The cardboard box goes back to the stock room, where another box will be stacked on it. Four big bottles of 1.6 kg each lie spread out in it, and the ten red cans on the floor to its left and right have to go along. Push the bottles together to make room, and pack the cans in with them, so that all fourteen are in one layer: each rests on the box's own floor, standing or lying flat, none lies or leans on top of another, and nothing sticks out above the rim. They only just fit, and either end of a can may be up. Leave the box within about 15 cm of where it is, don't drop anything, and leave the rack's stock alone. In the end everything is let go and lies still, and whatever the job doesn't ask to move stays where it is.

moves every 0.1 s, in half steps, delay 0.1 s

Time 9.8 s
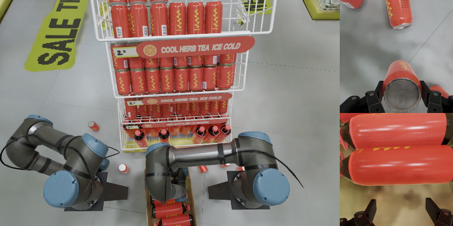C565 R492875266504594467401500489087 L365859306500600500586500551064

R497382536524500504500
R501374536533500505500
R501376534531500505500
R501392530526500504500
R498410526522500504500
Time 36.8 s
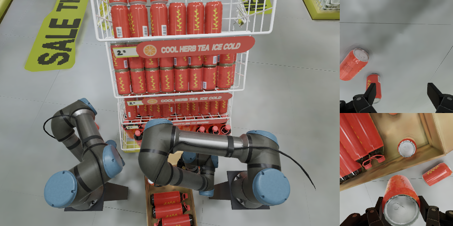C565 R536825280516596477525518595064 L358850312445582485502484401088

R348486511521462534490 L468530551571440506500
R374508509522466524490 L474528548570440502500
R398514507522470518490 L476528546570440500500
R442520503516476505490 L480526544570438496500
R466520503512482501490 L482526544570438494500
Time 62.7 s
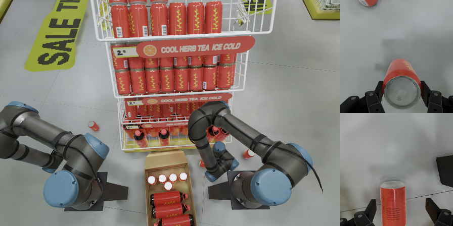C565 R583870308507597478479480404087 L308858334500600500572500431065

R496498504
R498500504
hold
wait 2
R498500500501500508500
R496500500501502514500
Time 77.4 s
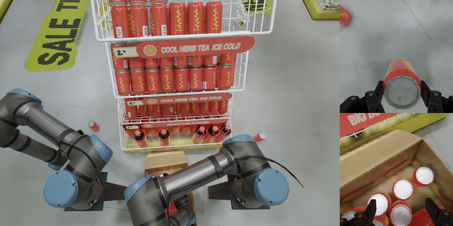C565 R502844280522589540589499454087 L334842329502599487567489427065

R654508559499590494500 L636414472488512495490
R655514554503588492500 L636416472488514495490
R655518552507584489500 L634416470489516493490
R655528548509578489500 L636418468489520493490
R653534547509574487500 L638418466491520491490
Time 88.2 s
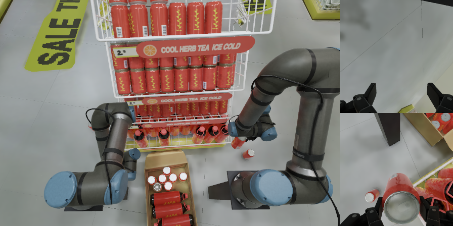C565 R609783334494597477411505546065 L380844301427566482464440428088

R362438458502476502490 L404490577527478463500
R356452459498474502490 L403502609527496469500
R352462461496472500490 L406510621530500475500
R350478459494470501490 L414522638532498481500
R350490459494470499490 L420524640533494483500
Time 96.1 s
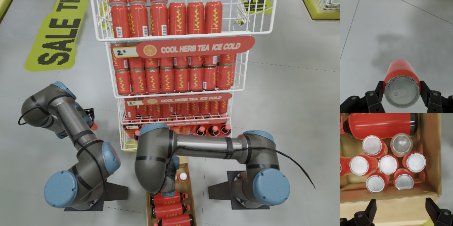C565 R477841296503600495400502494087 L333855386500600498528498404064

R621456527472536480500 L576432411492498501490
R639446532472542478500 L587420398492498501490
R643446531474544478500 L589418398492498501490
R645442529478546478500 L591416396492498501490
R645444529480546478500 L589416398492498501490
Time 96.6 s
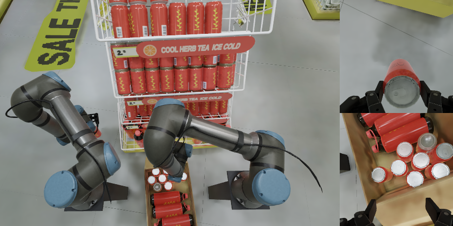C565 R506830302513595473404520522087 L351838365500600492529493405064

R645444527484546479500 L591416398492500501490
R645444527486546481500 L593416397490500501490
R647446525488546481500 L595416397490504501490
R647448525490546483500 L593418399490504501490
R649452525495548484500 L599420399488508501490
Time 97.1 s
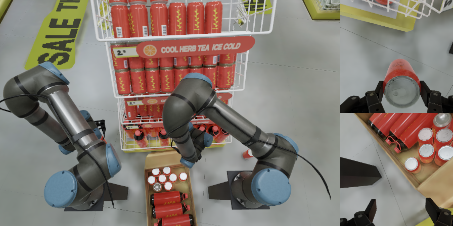C565 R539817309515589456422538550087 L371819342499599485529486405064

R649456523499548486500 L602424403486510499490
R652464521501552488500 L612428404486516499490
R652470519503554490500 L614434410486518497490
R654482518509556493500 L627444416488524495490
R654488516513556493500 L634452426487528491490
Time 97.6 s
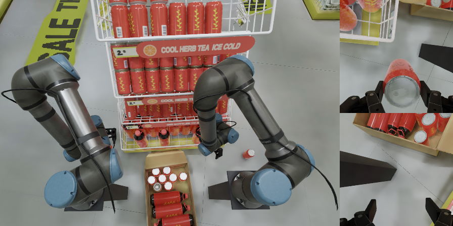C565 R573809314504588452452544576087 L396802320497597475519476405064

R656502516517556492500 L647470441491540487490
R656508514519556490500 L652482452495550484490
R654524518523552490500 L657502462502560482490
R652534517523548488500 L657512464506564481490
R646554521523542488500 L658522470508566479490
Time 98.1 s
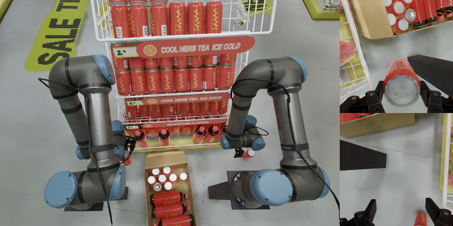C565 R608810319492594468492532594087 L430797309498596473481473406064

R641566524523540486500 L658526474508566477490
R633582524520536482500 L659532478508564475490
R629590525518534480500 L658534476508564475490
R621600525515532483500 L657540478510560477490
R615604526515530485500 L655542476510560479490
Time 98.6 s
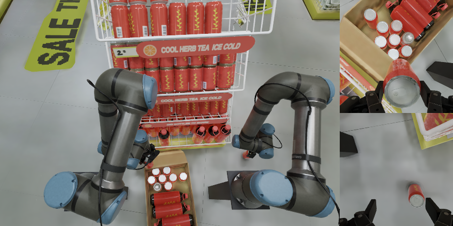C565 R639827325497599486524514596087 L466803304504598480433488426064

R601612525513528489500 L653550478510556481490
R592614522513526491500 L651552479511556483490
R566606514512522497500 L641558479515554489490
R543594506510520501500 L633560480518554494490
R516566501508512505500 L599560483520548504490
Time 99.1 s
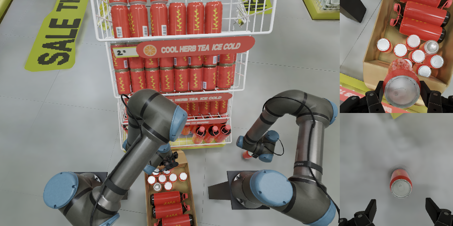C565 R660851331503600497544502590087 L500814301510599488408504462064

R508548497507510505500 L571558488521542510490
R499522494 L529544491517530513490
R498512496 L514532495511520511490
R498502496 L497516494505508508490
R498502496 L500510496
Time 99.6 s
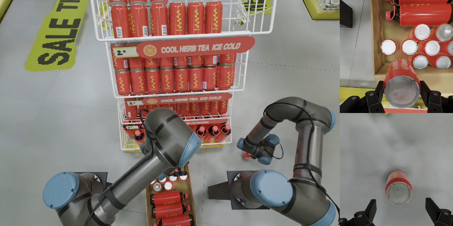C565 R662858331500600500549500587087 L513824299502600499401502488064

R498502496 L496504496
R498502496 L496504496
R498502496 L496504496
R498502496 L496504496
L496504496
L496504496
L496504496
L498502498
hold
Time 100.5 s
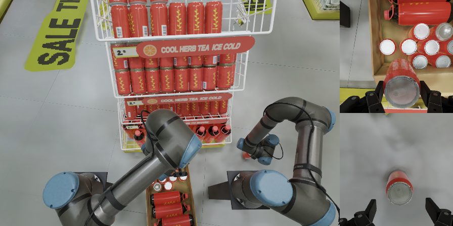C565 R662859331500600500549500587087 L513825299501600500401501488064

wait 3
R500508500 L504510498
R500516500 L510520495
R500536502 L510550495
R500550502 L504570498
R500556502 L500576500
R500554502 L500564500
R500540502 L500552500
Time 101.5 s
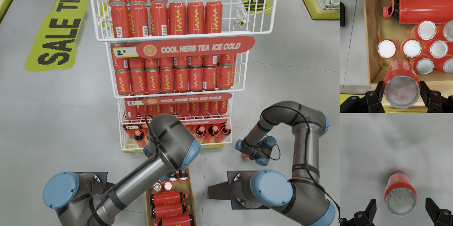C565 R661868331500600500549500587087 L514837298500600499401500489064

R500528502 L500548500
R500512500500500500488 L500546500
R500506500500500500488 L500548502
R500500500500500500460 L500560500
R502500502500500500469 L500572500
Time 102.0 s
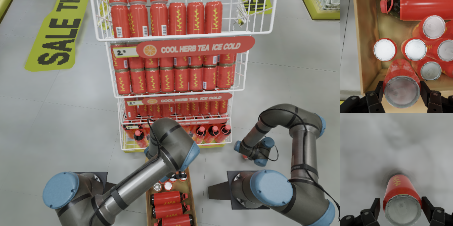C565 R661872331500600500549500587075 L514848298500600499401500489064

R502500502500500500471 L500578500
R502500502500500500480 L498574500
R500488502500500500480 L500564500
R500476502500500500480 L498558498
R502446502 L500542500
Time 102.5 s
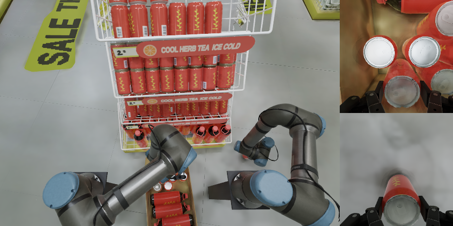C565 R661872330500600500549500587064 L514864298501600500401501489064

R505426508 L498530500
R505430506 L500514500
R505450506 L498506500
R502476504 L500500500500500500514
R503488506 L500500500500500500509
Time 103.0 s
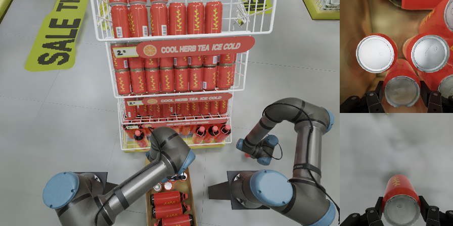C565 R661860330500600500549500587064 L514869298501600500401501489064

R503496506 L500500500500500500509
R505498506
R505498506 L500490500
R505498506 L500480500
R502498504 L500456500
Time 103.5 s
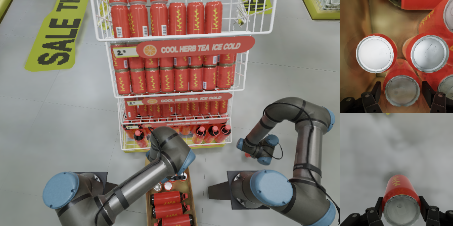C565 R661859331500600500549500587064 L514869298500600499401500489073

R502498504 L502440502
R502498504 L502418502
R502498504 L502408502
R502498504 L502406502
L502414502
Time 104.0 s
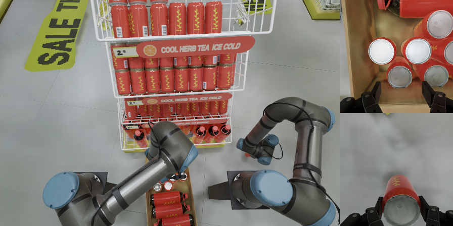C565 R661859331500600500549500587064 L513853298500600499401500489073

L504438504
L502456502
L502480502
L500490500
hold
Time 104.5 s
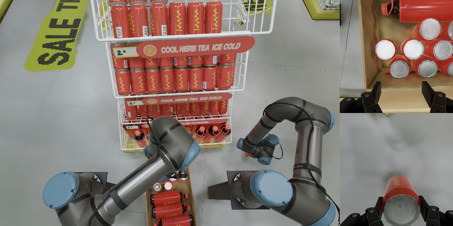C565 R661859331500600500549500587064 L514842298500600499401500489073

hold
R498502496500492496490 L492492503498496500515
R495504492499484494490 L482486502496492502515
R489510485497468486490 L456470502492482505514
R484514475495460484490 L436458502491478507500
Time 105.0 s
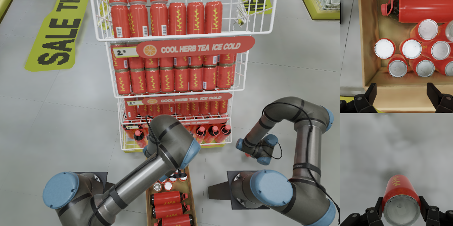C565 R661859331503600500543498590064 L512840298500600498401499485087

R475518468492440477490 L404438505487466509500
R473520462490428473490 L390426504485460511500
R464522457483416469490 L374414505485452515500
R464522457479414470490 L372412503487450515500
R456520458471414472490 L366412504487446517500
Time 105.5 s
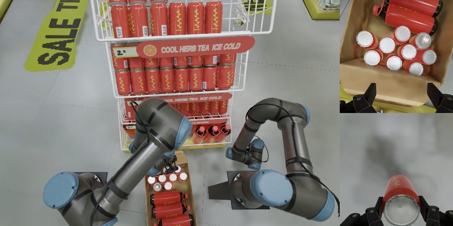C565 R656863324523597499493502600064 L489825299493599487410488458088

R452518460467416473490 L366414504489444517500
R442514463459420473490 L362420506487438517500
R439514465456422474490 L360426504487434515500
R429512468448426477490 L358444507485424513500
R423512469444428477490 L358456507483416514500
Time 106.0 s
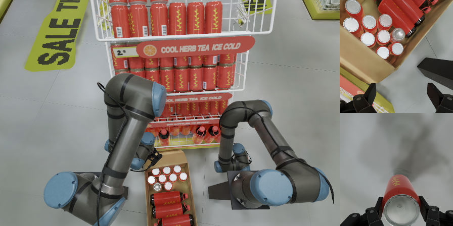C565 R644866317545589494439536571064 L458807300490596473441472424088

R409508468442434477490 L361470512479412510500
R398506465442438477490 L363474514477412508500
R380492460452448484490 L361492518482418506500
R368482460461456491490 L355506519489422507500
R359462454476470502490 L353534521503440508500
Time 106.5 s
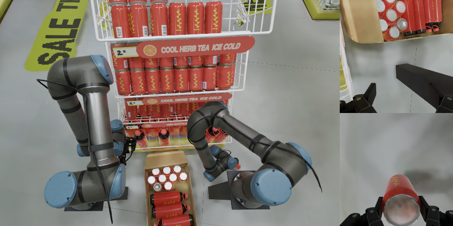C565 R620867310563576485425565514064 L425801304508590458502457410088

R359450450485480507490 L356552525513454509500
R363432448493490517490 L362570528525474510500
R363426448498494522490 L364576532529482509500
R369418445498498528490 L371580536533488511500
R371416445499498530490 L375580537533488515500
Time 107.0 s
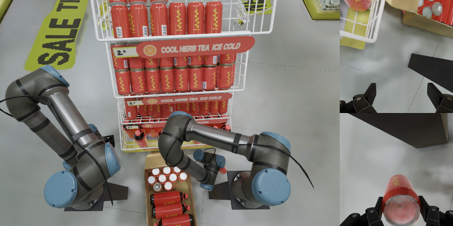C565 R588854299557581486418557499064 L393814310512596475531472409088

R375414445499498532490 L398568531531490515500
R375414445499498532490 L416558526525492514500
R374414443499498534490 L445538517517496509500
R372416441499496534490 L461526512513498507500
R370424439501494536490 L484512503506500503500
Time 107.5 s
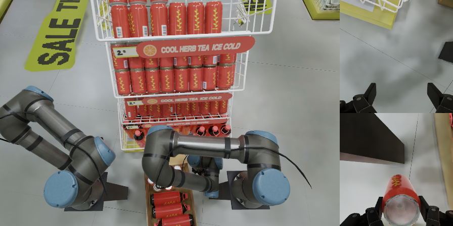C565 R559835287534593486406534497064 L372827317502600495539495408088

R364432438501492536490 L494506501
R364452440503492536490
R364466442505490534490
R385492452512492527490
R402506461516492523490
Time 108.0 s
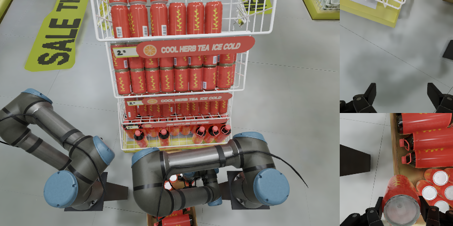C565 R528823273508599490401507492064 L371828317501600497539497408088

R444518477517496513490
R473520488515496507490
R496514498508498499490
R500508500
hold
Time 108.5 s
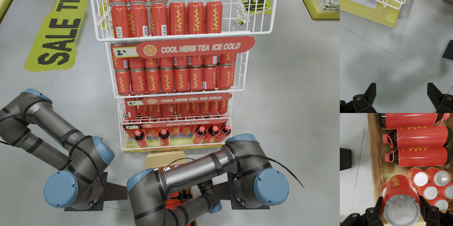C565 R517826269500600500401500489064 L371828317501600497539497408088

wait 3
R498508500
R492518501
R494546503
R498566502
R502576502
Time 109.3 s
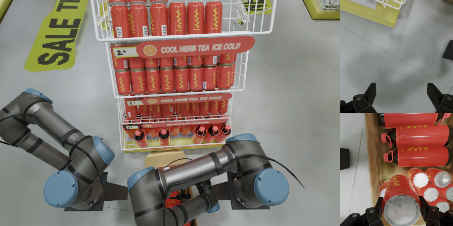C565 R516831269500600500401500488064 L371828317501600497539497408088

R502570502
R502562502
R502556502
R502556502
R502560504
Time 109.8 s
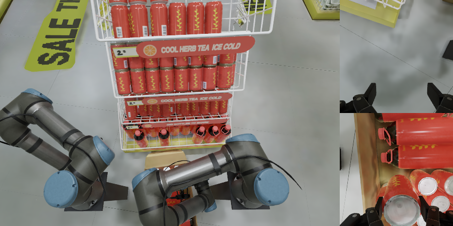C565 R516845269500600500401500488064 L371828317501600497539497408088

R503566508
R503568508
R503568506
R502564502
R502558502
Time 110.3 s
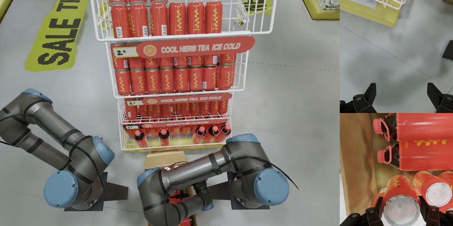C565 R516860270500600500401500488064 L371828317501600497539497408088

R504556502
R504542502
R502528502
R502512502
R502506502
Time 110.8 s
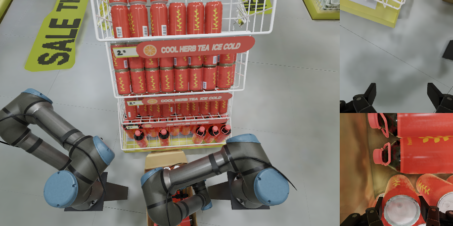C565 R516870270500600500401500488064 L371828317501600497539497408088

R504502502500500500514
R502500500500500500509
R502500500500500500509
hold
R502490500
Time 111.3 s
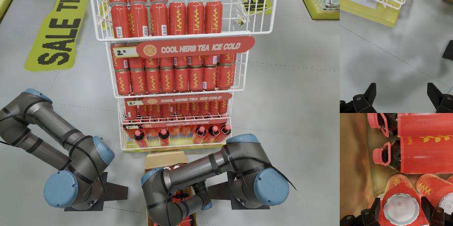C565 R516870270500600500401500488074 L371828317501600497539497408088

R502480500
R500456500
R498440500
R498416500
R498406500
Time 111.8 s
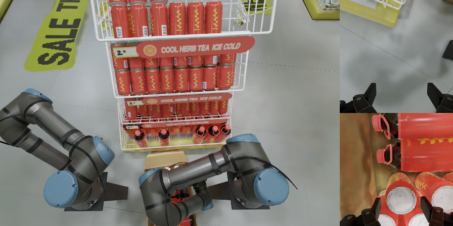C565 R516862270500600500401500488073 L371828317501600497539497408088

R498388498500500500514
R498380498502500498514
R486380479502500498513
R475388462
R467394449
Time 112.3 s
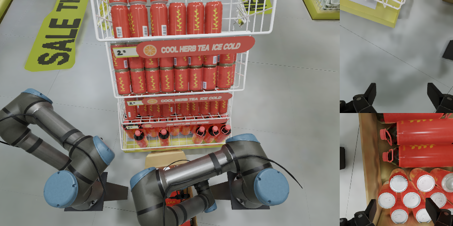C565 R515837268501600501401501488087 L371828317501600497539497408088

R469394447
R471408450
R476422458498500502500
R484448473
R490464481
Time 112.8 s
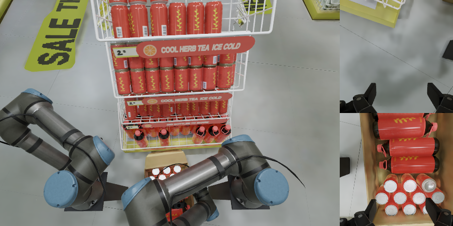C565 R509816258501600501401501488087 L371828317501600497539497408088

R495484490
R498492496
hold
hold
hold
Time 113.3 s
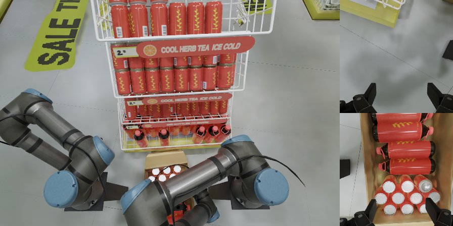C565 R508813256500600500401500488087 L371828317501600497539497408088

hold
hold
hold
hold
hold
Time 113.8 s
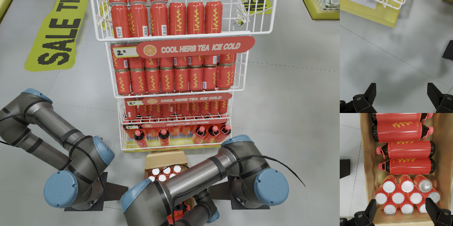C565 R508813256500600500401500488087 L371828317501600497539497408088

hold
hold
hold
hold
hold
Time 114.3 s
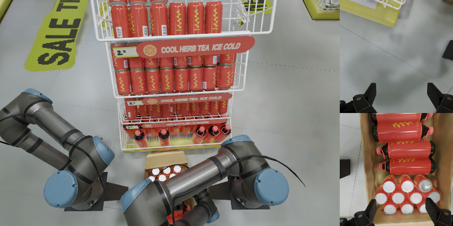C565 R508813256500600500401500488087 L371828317501600497539497408088

done
